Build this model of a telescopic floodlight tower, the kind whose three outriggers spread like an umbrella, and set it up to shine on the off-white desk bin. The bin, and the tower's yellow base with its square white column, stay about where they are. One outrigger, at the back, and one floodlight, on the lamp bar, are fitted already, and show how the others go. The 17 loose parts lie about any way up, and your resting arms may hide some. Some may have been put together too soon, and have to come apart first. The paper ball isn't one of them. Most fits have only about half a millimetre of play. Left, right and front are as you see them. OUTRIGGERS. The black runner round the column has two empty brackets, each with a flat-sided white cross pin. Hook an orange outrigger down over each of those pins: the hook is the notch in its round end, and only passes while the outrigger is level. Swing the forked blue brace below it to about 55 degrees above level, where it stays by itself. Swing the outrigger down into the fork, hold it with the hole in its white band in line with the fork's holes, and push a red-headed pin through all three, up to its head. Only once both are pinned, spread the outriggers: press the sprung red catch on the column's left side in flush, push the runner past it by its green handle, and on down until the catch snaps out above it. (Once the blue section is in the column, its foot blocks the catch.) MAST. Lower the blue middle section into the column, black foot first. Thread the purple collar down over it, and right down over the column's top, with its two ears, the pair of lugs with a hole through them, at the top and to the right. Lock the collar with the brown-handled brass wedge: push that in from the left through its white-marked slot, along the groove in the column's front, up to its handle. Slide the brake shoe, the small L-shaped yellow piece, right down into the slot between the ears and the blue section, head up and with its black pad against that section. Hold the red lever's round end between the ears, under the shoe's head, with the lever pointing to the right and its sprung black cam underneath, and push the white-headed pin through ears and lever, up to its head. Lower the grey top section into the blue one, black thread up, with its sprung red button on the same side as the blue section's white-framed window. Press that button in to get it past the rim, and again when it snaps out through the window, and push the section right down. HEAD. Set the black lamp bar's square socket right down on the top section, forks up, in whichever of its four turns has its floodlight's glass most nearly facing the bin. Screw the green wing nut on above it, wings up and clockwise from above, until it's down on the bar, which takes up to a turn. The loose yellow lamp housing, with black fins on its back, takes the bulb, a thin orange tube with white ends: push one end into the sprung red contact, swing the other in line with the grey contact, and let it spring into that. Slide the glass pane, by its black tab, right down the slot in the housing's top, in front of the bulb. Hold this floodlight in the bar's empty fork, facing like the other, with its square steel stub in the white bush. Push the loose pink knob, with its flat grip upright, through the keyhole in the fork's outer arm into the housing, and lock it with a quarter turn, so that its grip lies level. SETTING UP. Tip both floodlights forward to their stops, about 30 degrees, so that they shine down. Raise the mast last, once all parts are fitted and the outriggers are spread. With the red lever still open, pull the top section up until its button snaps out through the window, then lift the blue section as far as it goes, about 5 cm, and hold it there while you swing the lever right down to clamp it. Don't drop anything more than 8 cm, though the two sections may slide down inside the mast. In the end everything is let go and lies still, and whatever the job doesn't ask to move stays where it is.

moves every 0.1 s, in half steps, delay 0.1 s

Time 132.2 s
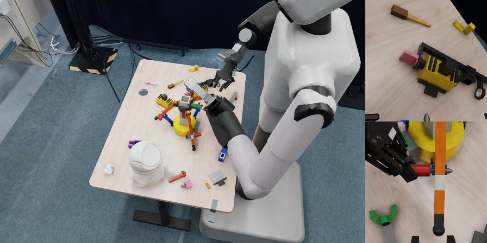C553 R543749486455576453429502571027e632645528 L532752466495574567566452558015e558696345

R494498504
R494498502
R494496502
R496498502
R496498502
R496496502
R496496502
R494496502
R494496502
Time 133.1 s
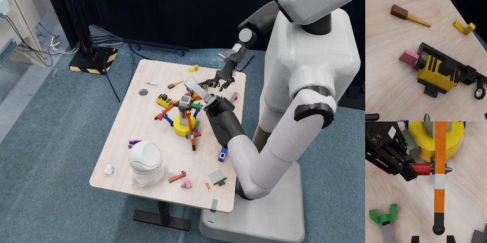C553 R543749486455576453429502571027e632645528 L532752466495574567566452558014e558696345

R494496502
R494496502
R494496502
R494496502
R494498502
R496498500
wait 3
